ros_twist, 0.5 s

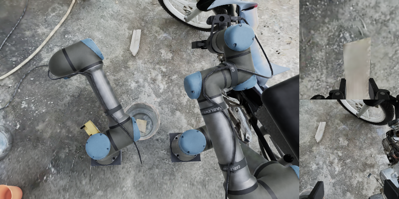R 379 -277 814, 50 1 -87, 2 -100 0, 88. L 642 390 119, -1 4 -100, 86 51 1, 35. Camera -118 -3 1587, 32 -3 -95, -4 -100 1

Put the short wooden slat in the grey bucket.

right_twist: {linear: {x: 0.000, y: 0.000, z: 0.000}, angular: {x: 0.00, y: 0.00, z: 0.00}}
right_gripper: {position: 0.088}
left_twist: {linear: {x: -0.198, y: -0.170, z: 0.087}, angular: {x: 0.06, y: 0.00, z: -0.10}}
left_gripper: {position: 0.018}
